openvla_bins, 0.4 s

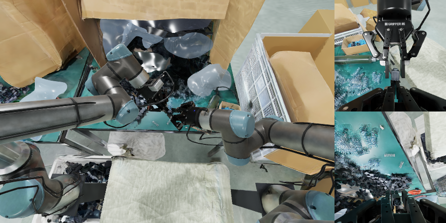R 22 8 649, -65 -9 75, -53 76 -37, 30. L -3 -3 665, 54 64 55, -54 76 -36, 5. Camera 745, -2 -45 -89

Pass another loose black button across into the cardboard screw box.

128 128 128 128 128 127 0 128 128 128 128 128 128 1
